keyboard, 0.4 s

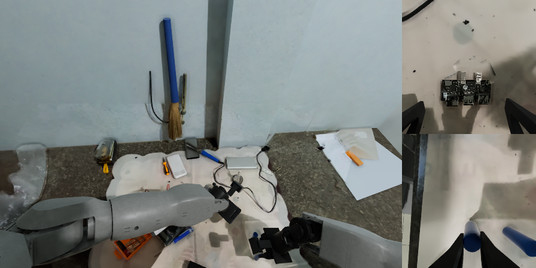R 209 778 175, -42 90 -7, -16 0 99, 17. L 102 806 345, 24 94 24, 70 0 -72, 82. Base. Camera 850, 0 72 69, 100 0 0

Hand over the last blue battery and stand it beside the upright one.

R> f7 w3 x14 L> w1
